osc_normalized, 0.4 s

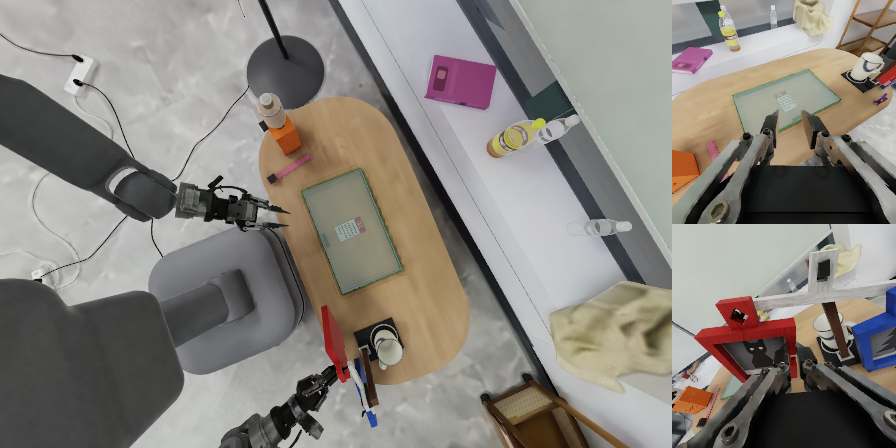R 297 -261 197, 93 21 -31, 4 -88 -47, 14. L 306 154 212, 72 -40 -57, -49 -87 0, 31. Camera 411 54 841, 2 6 -100, 93 -37 0

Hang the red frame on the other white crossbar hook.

[0.063, -0.001, -0.007, -0.063, 0.004, -0.008, 1.00, 0.000, 0.000, 0.000, 0.000, 0.000, 0.000, 0.27]
